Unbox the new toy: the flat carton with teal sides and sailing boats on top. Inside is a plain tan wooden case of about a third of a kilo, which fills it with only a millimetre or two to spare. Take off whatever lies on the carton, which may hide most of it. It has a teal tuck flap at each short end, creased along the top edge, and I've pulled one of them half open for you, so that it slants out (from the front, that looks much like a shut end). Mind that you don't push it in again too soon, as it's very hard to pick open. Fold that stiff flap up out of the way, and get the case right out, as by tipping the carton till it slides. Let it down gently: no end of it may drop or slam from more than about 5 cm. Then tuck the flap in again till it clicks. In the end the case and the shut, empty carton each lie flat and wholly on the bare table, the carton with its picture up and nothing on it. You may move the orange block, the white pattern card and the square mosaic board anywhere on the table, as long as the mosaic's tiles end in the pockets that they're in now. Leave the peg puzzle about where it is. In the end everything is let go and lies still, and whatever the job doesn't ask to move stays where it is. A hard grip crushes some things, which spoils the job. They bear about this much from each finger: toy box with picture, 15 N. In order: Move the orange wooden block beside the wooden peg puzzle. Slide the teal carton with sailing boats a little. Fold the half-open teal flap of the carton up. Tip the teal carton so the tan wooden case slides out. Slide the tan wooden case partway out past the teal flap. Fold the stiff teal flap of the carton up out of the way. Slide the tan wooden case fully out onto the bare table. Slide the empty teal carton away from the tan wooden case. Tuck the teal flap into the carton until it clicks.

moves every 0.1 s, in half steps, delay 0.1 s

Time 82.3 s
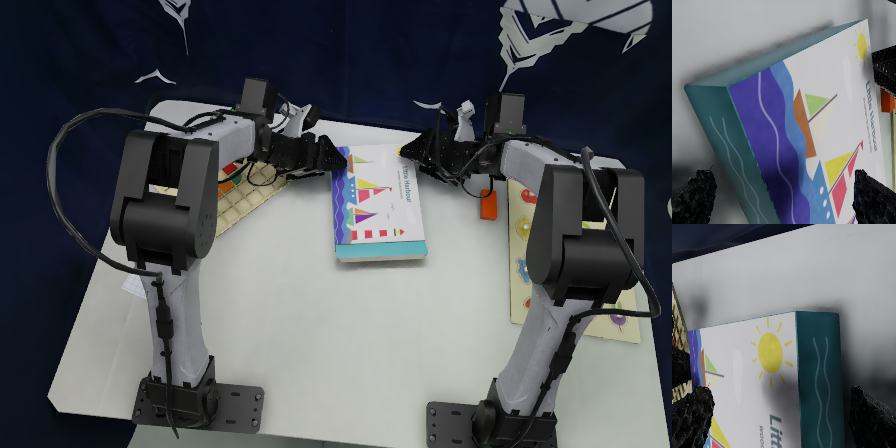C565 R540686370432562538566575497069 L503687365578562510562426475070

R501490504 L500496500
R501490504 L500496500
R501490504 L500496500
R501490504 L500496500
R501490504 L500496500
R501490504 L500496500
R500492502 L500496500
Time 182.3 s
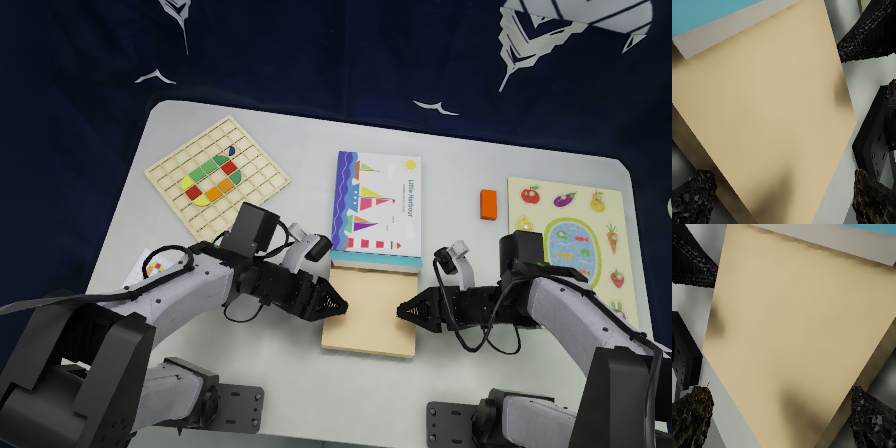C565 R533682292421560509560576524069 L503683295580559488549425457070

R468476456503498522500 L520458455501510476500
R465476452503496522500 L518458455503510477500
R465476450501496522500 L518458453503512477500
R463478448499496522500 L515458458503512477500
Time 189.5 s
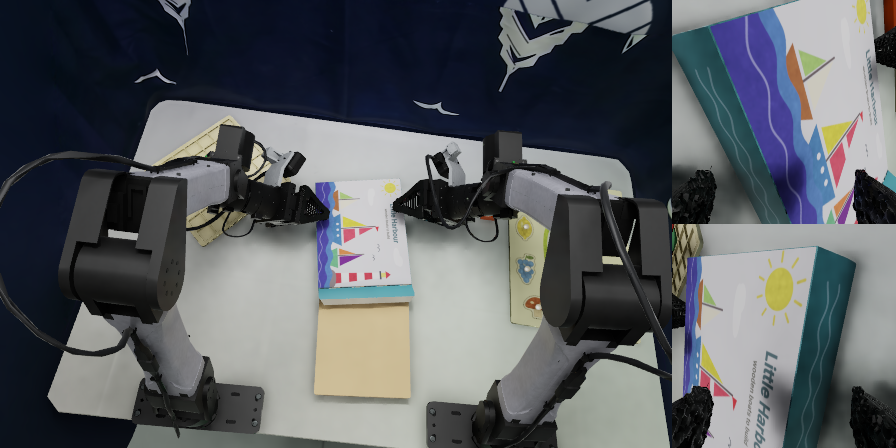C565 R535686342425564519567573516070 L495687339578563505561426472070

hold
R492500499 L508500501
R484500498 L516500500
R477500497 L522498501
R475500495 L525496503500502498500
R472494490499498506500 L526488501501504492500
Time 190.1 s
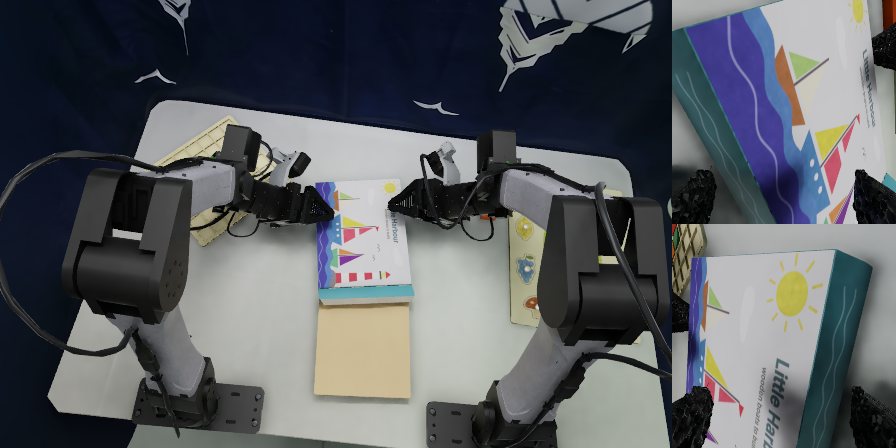C565 R532686342425564519566573517070 L498687339578563504561426471070

R469490482498496512500 L528482500502506488500
R473482475496494517500 L530470498504508483500
R474474469497492521500 L536458495503510479500
R477464467499492520500 L542448496503510479500
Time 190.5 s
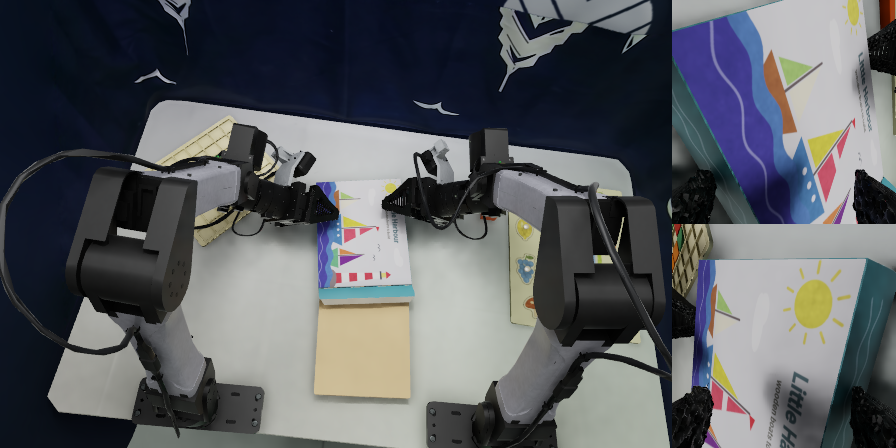C565 R530685343425563518566573517070 L499687339578563503561426472070

R483456464499492520500 L548440498503512479500
R486450468501492520500 L551434503505512479500
R484444472501490520500 L551430503505512477500
R479442479503490520500 L545434506503512477500
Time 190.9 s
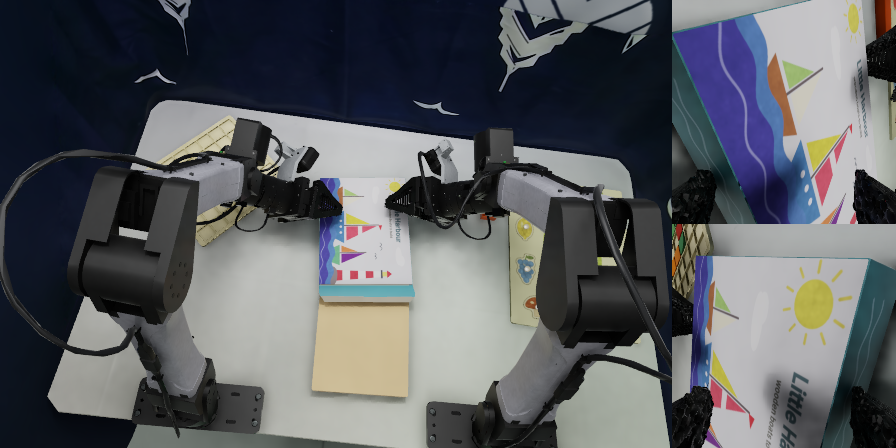C565 R532684343425563520566573517070 L501684341578563504561426472070

R476442485503488520500 L542436511503512479500
R473440495503488520500 L541440517503514479500
R472440500503488520500 L541446519503514479500
R470450502501488520500 L538456515501514480500
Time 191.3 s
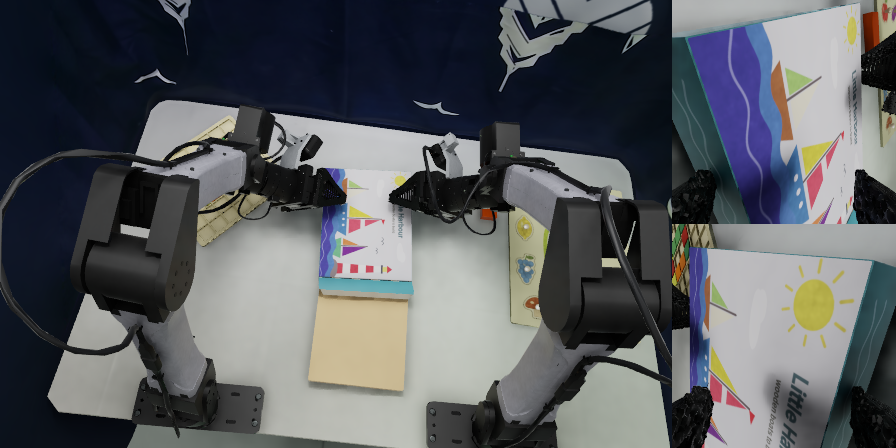C565 R533681346425563521566573518070 L502681346578563505561426471070

R467460496498488518500 L537460507501514480500
R467470494496488519500 L537462503499514480500
R466474486495488521500 L536466495499514480500
R464474487495486521500 L534466496499514480500
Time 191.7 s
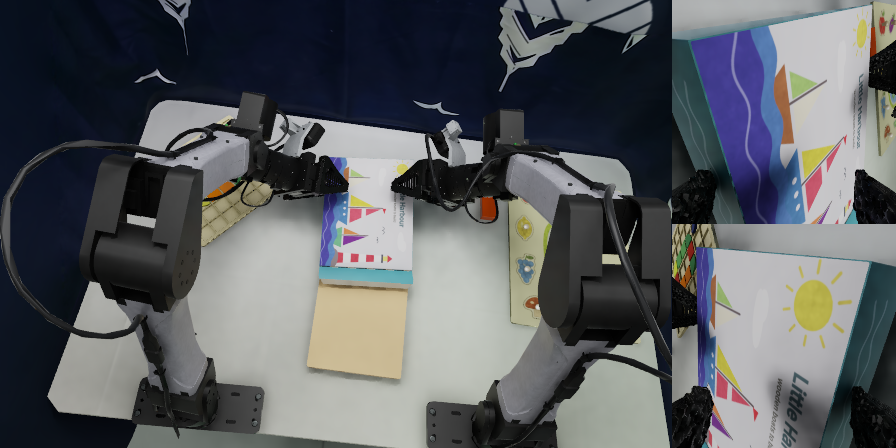C565 R534679349426563522567572518070 L503680350578563504561426472070

R462472487495486521500 L534466496501514480500
R463470493495486521500 L534464500501514478500
R463470493497486521500 L534464501501514478500
R462472487497486521500 L534464496501514478500
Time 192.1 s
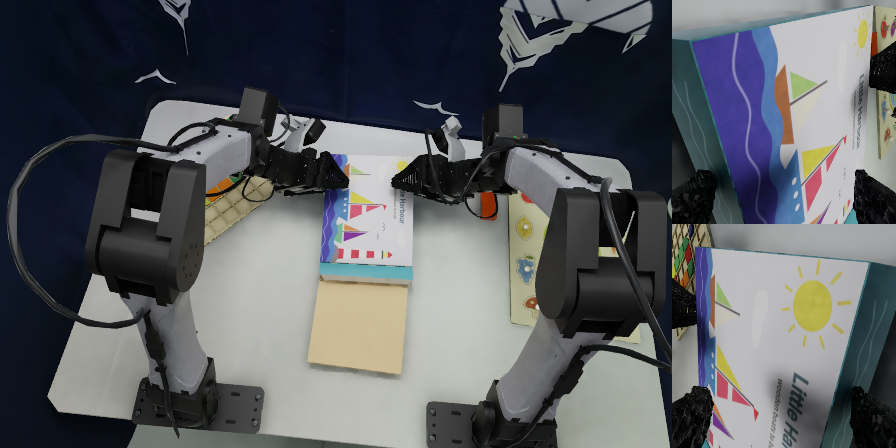C565 R534679351426563521567572517070 L503680352578563504561426472070

R461472481497488521500 L533464490501514478500
R461470477497488523500 L532464486501514478500
R461470477497488523500 L532464484501514478500
R461470477497486523500 L532464484501514478500
R461470477497486523500 L532464484503514477500
R461470477497488523500 L532464484503514477500
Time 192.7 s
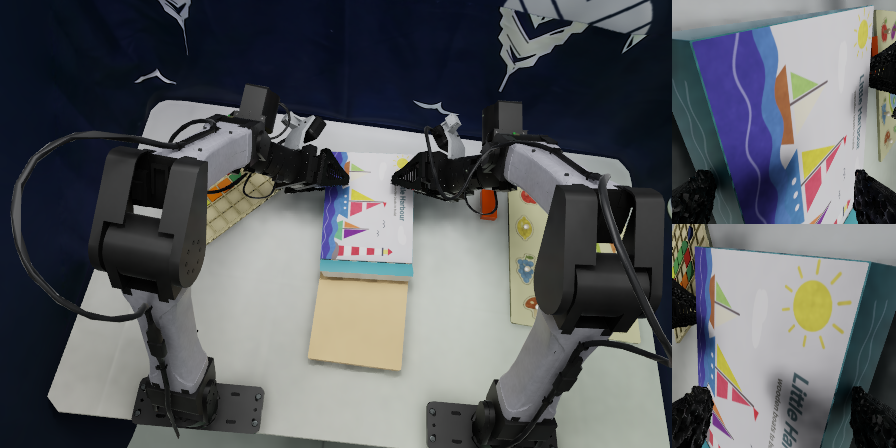C565 R534679352426564521567572517070 L503680353577563504562426473070

R461470477497488523500 L532464484503514477500
R461470477497488523500 L532464484503514477500
R462484471497488523500 L532476480501514478500
R461496465497488523500 L531490474501514478500
R462506459497488521500 L530500468501514480500
R464514454497488521500 L530508464501514480500
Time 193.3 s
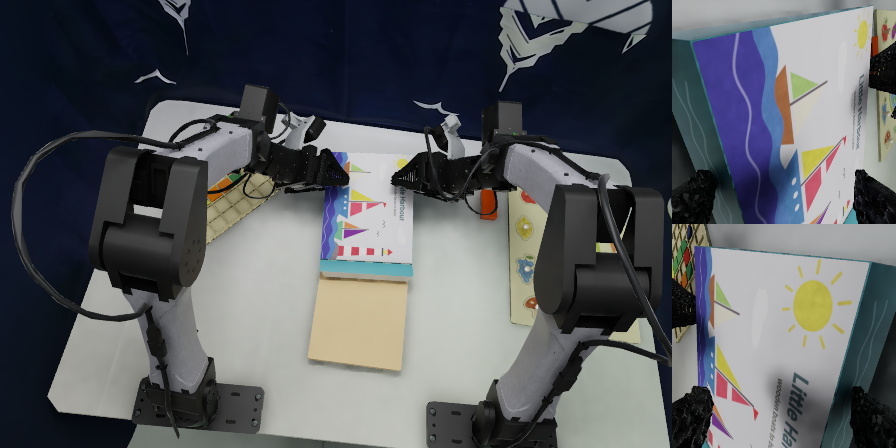C565 R534681351426564521567572517070 L503681352577563504562426473070

R466514456497488521500 L527508462503514479500
R470512460496490519500 L524508465504512481500
R485510464496492513500 L514510468502510486500
R500510470495496509500 L502512471501506492500
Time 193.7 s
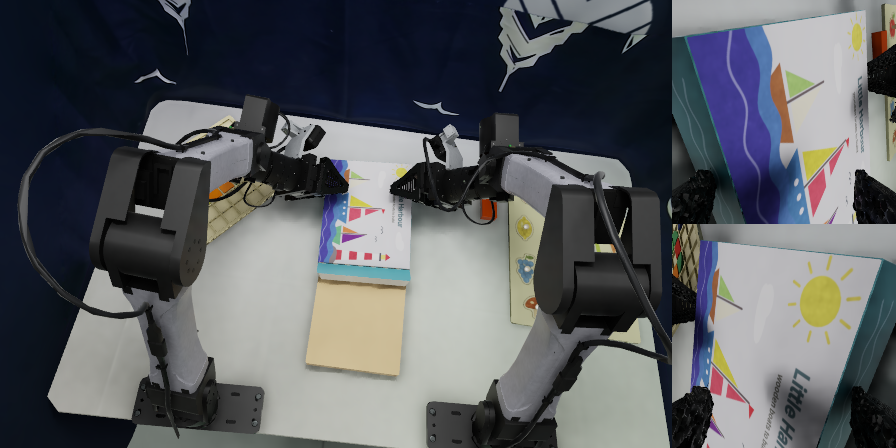C565 R534684349426564521567573517070 L503685351578563505561426472070

R517502476497498504500 L487506476499504496500
R534498479496500501500 L473504479498500500500
R548488463498496500500 L454488474498502502500
R560476450500492500500 L438478462
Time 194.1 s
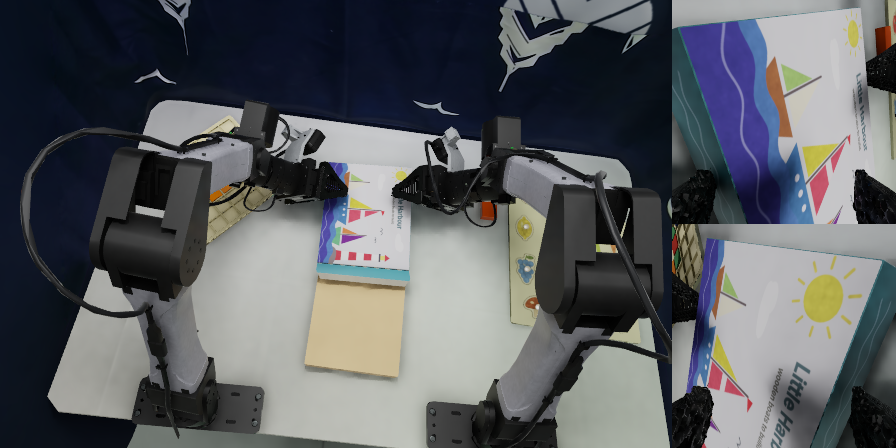C565 R537685348426564521567572518070 L502686351578563505561426471070

R557468426506482499492 L432470444499506506492
R546456409514476500492 L440460431501508506492
R530452407516472502486 L454460427503512506485
R514454393522466501484 L465468420501512508484
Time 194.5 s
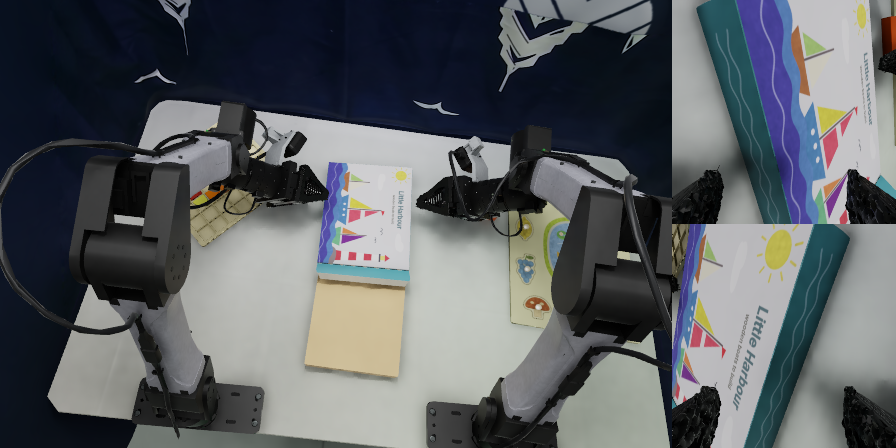C565 R547683341427565520568569526058 L494682346576565505563428470058

R503462385525462503486 L470478411499512510486
R490468376527458505487 L479484404500510512486
R483468383531456504491 L488482407500510512490
R477468390533456506489 L496484410501510510489
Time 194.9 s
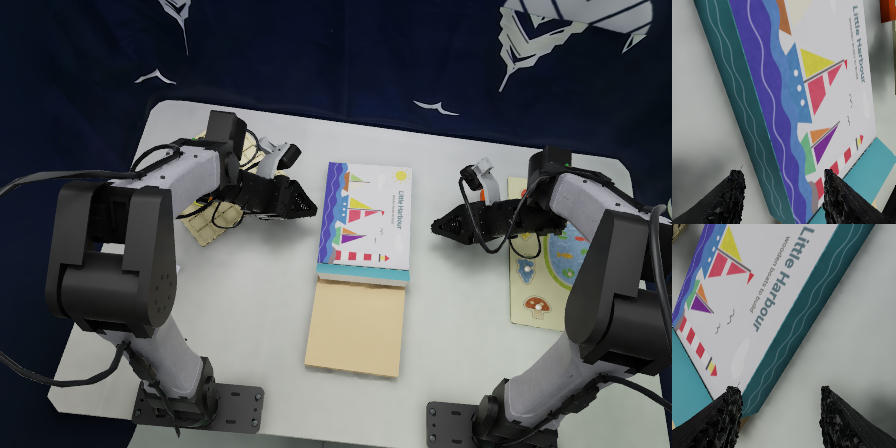C565 R548680327426565515563562547037 L490679336573568503565431467037

R476470392535456505492 L501486413501510510492
R476470392535456505489 L502490409499510510489
R474470393533458506492 L502490411500510512492
R474470393533458506489 L501490413498508512489
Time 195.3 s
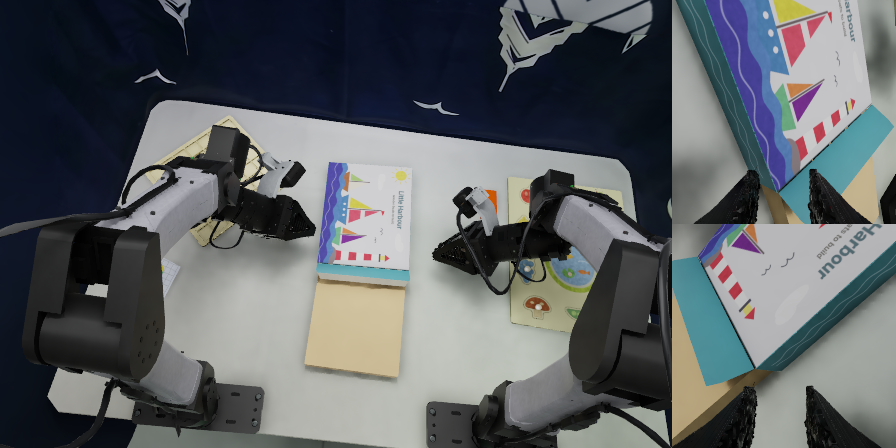C565 R546679315424564510551549570023 L492677325570571501566435462024

R475472390531458506492 L501490413495506511492
R475474390531458506489 L498492411495504511489
R475476388529458506493 L496496410493504511492
R471478387529458504493 L500498411494504513493
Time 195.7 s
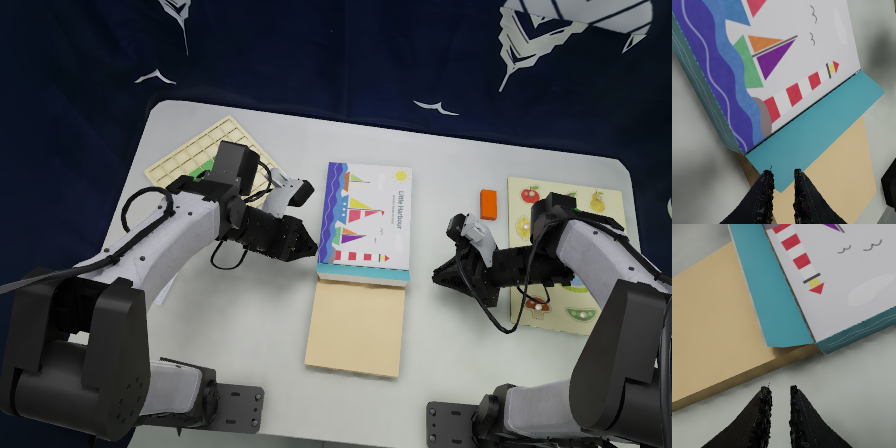C565 R543676303423563507535533588009 L494674315567574500567439457009

R469480385529458504500 L503500415494502513500
R453488389525458503494 L520506423493502511494
R437496391523460503500 L533512431491500511500
R444500411512468502500 L530516450491496509500
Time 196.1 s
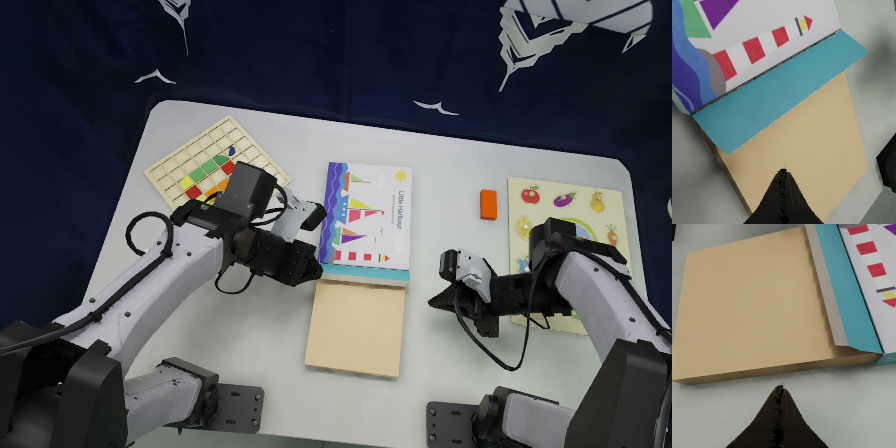C565 R538675291423564503516515598000 L499674304563577495567442454000

R442506425512476502500 L538518469495494507500
R438510442513480504500 L548518480501492506500
R432514442513482504500 L556516484503494504500
R453508464507494505500 L539516489503492504500
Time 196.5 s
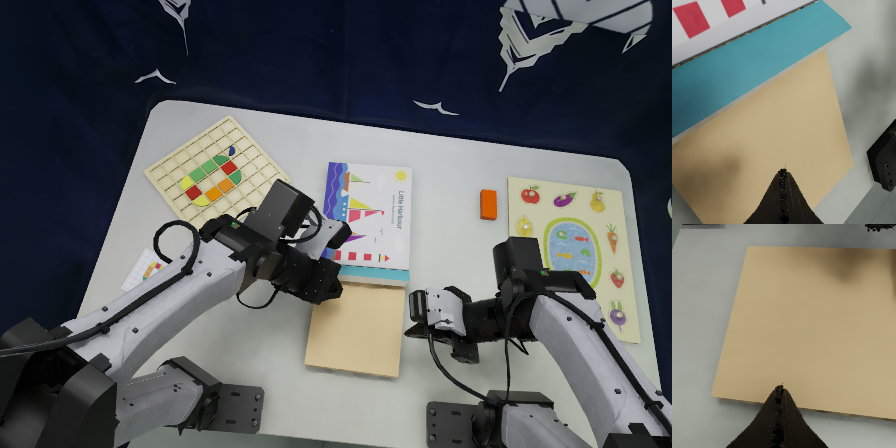C565 R528677280424565495498505600000 L508675298561579492567443453000

R465510478503500506500 L528524498501490504500
R469516482501502506500 L526524501501490504500
R469520476501500504500 L528528496501494504500
R475518477503500504500 L526524495
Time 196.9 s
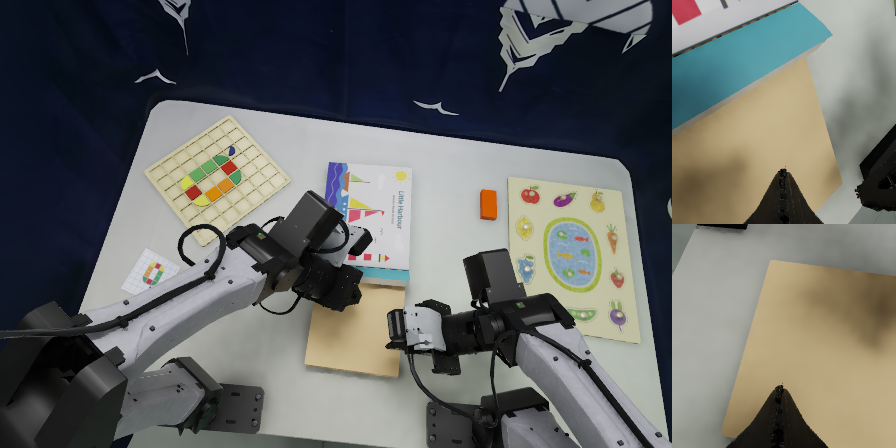C565 R522679277424564494493502600000 L514678297559580492569444455000

R485512490 L514514502504494501500
R493516495 L507516505504494499500
R499522496 L501518506504494499500
R501526492 L499524504
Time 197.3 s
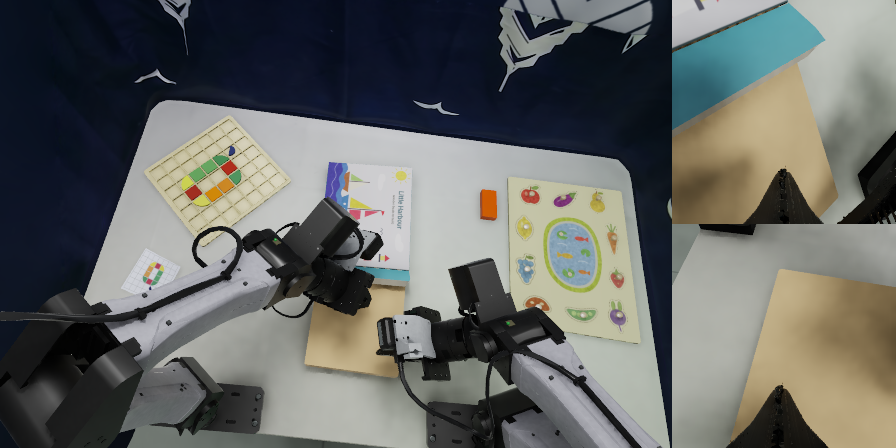C565 R520680277423564495494500600000 L517679297560580494570444455000

R503526490 L496526501
R503526490 L496526499
R503526490498500500500 L496524499
R503522490 L494520499
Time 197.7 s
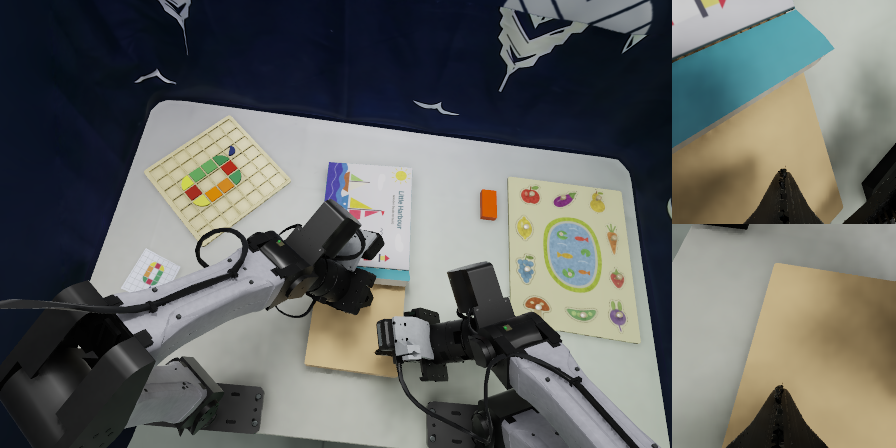C565 R519682277423564496494499600000 L518681298560580494570444455000

R503516490 L494516499
R502510488 L492514497
R502510486 L491512495
R504510485 L489514495
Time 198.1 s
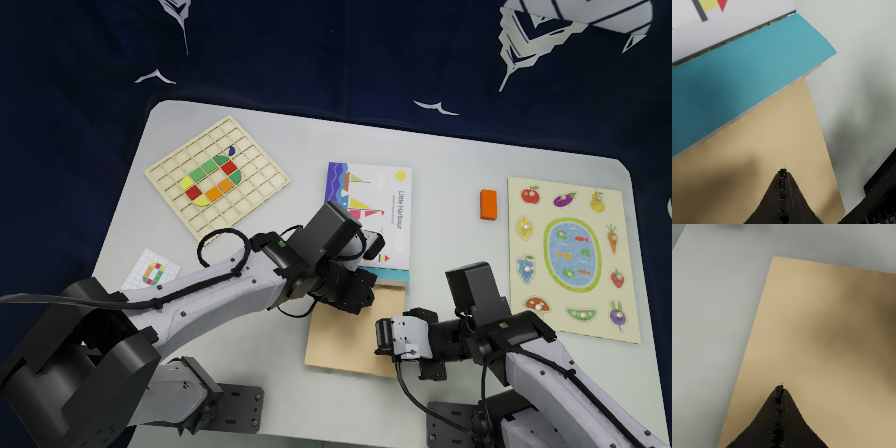C565 R519684277423564495494500600000 L518681298560580494570444455000

R502506488 L489514495
R501500496 L492510497
L496502501
hold
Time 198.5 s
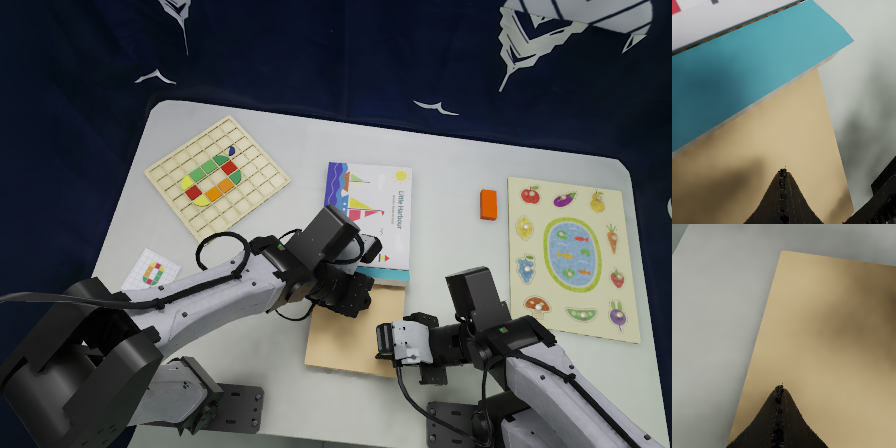C565 R520684276423564495494500600000 L517684297559580494571445456000

hold
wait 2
R498508502 L499498506
R495516505 L497498510
R499526506497500496500 L498500514
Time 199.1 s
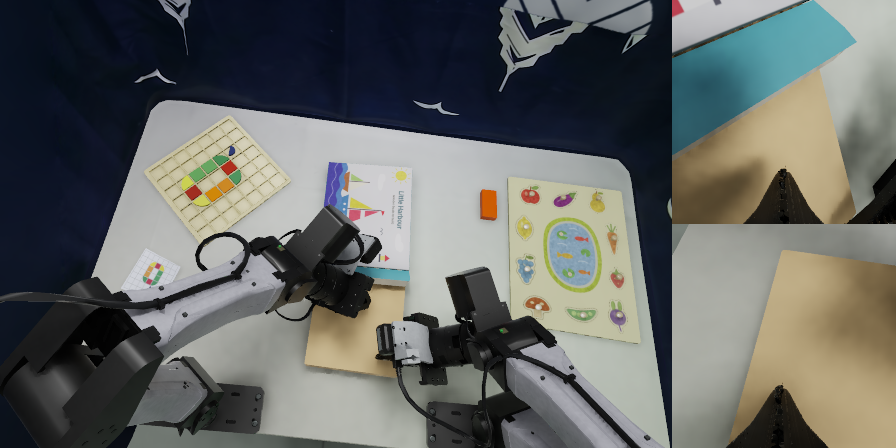C565 R520685275423564496494500600000 L517684297559580495571445456000

R501530508497502494500 L498500516
R510536501496502486500 L499502520
R520542495497504480500 L499502520
R527544490495504474500 L503500526
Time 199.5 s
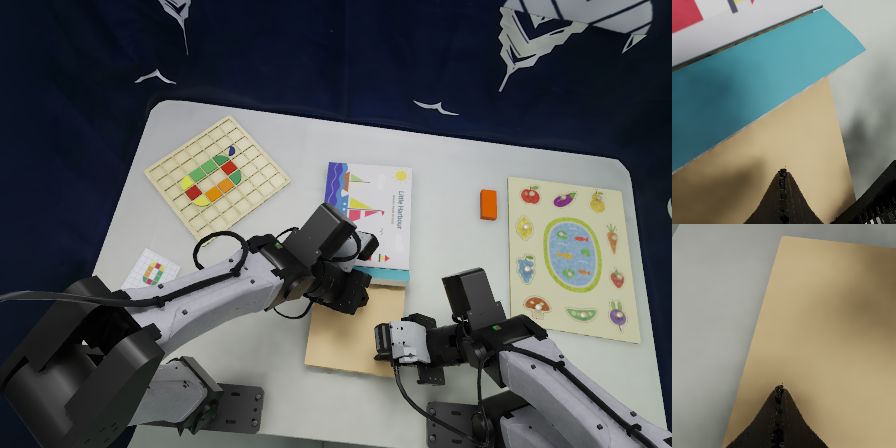C565 R519688275423564494494502600000 L515685299559581496572445458000

R532550486492504471500 L508494531504506497500
R532550486492504471500 L513488539507504495500
R533548488494504473500 L516482544511504494500
R533548488494504473500 L516482548511504494500
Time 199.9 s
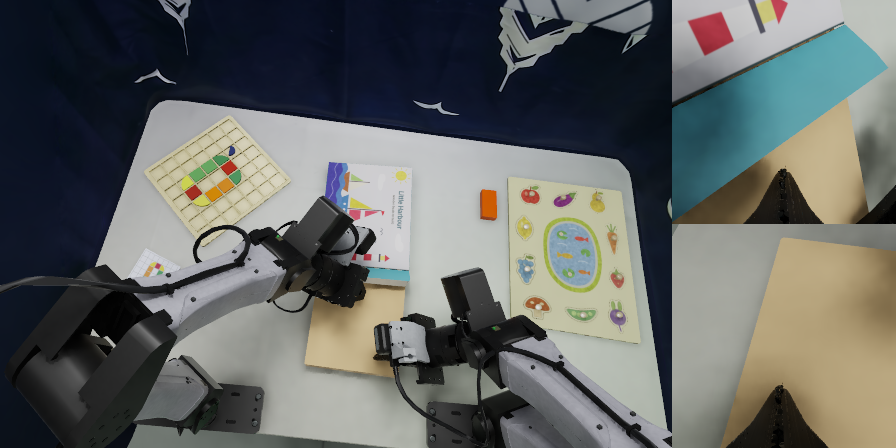C565 R519688276423564494494502600000 L515685302558581497573446458000

R533548488494504473500 L517484554513504494500
R533548488494504473500 L516486556511504494500
R533548488494504473500 L513488555511504494500
R533548488494504473500 L514488561510504497500
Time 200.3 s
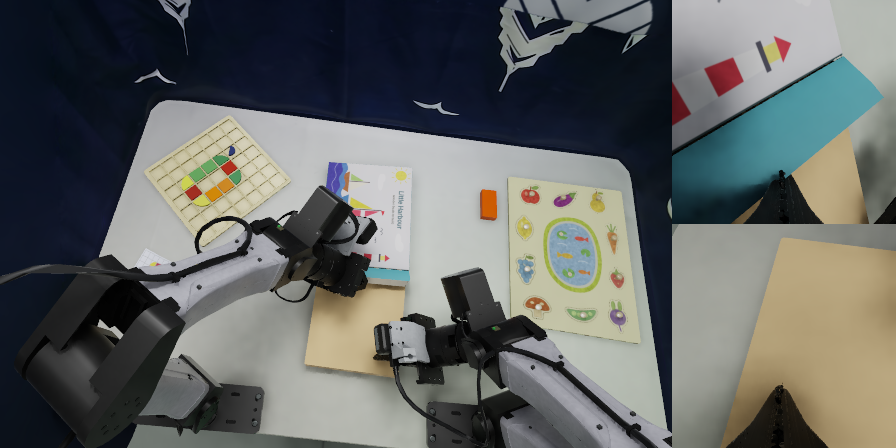C565 R519688276423564494494502600000 L516685306559581497572445457000

R533548488494504473500 L517488570512502496500
R533548488494504473500 L517488581514502496500
R533548488494504473500 L516490589518500496500
R534548485492504473500 L514494593518500498500
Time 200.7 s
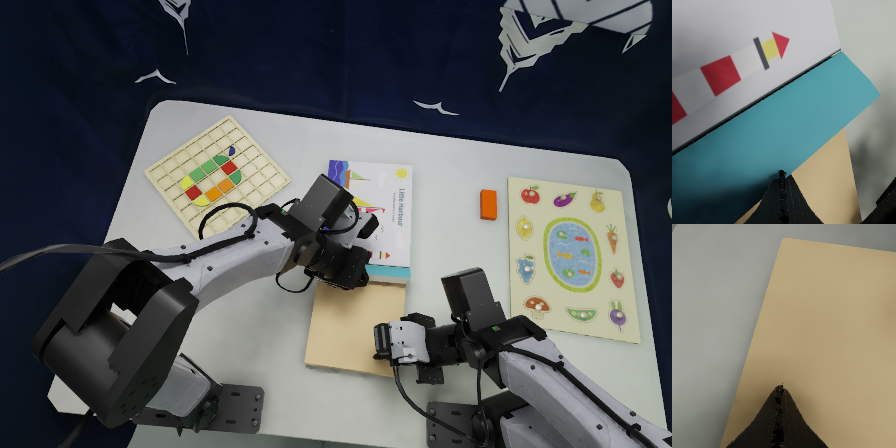C565 R519688276423564495494501600000 L516684308560580490570442459000

R534548483492506471500 L513498597516500500500
R534548483490504471500 L511498599518500500500
R534548481490504471500 L507502596520498501500
R534548481490504471500 L504504588520498501500
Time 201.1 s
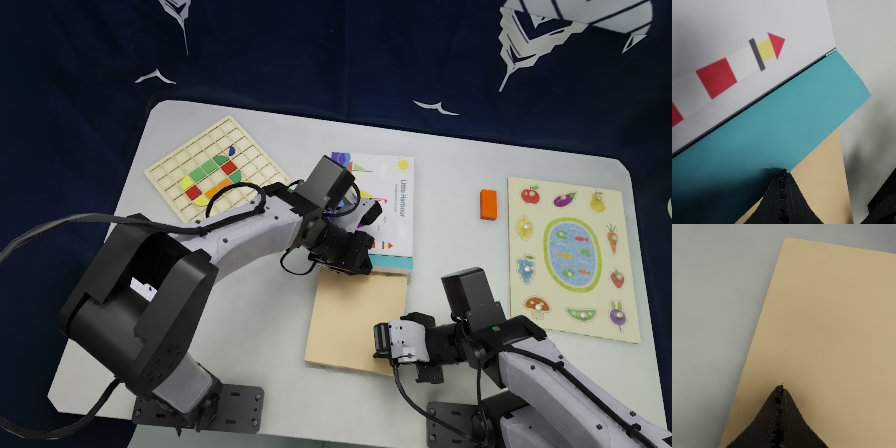C565 R519688276423564495494500600000 L518684313561578487569440460000

R534548481490504471500 L501504585523498503500
R534548479490504471500 L501506583521496503500
R534548479490504471500 L499506581521496505500
R534548479488504471500 L496508575519496506500
